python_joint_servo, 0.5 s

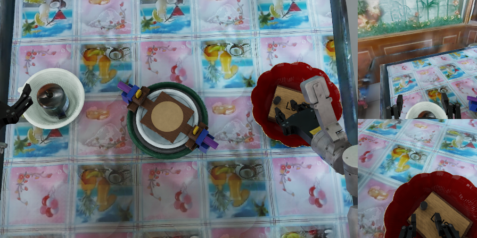R joints -5 20 2 -109 2 50 31, 467 -231 60, 69 33 -64, 42 -91 0, 33. L joints 6 16 -32 -126 -9 48 -42, 463 332 250, 93 -26 -24, -27 -96 -1, 70. Camera 130 21 1089, 30 -1 -95, -3 -100 0
right.servo_j([-0.091, 0.357, 0.038, -1.910, 0.042, 0.872, 0.538])
right.gripper.move(0.033)
left.servo_j([0.107, 0.287, -0.557, -2.193, -0.164, 0.841, -0.736])
left.gripper.move(0.070)

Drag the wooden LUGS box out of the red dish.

right.servo_j([-0.009, 0.324, -0.019, -1.788, 0.020, 0.824, 0.510])
right.gripper.move(0.032)
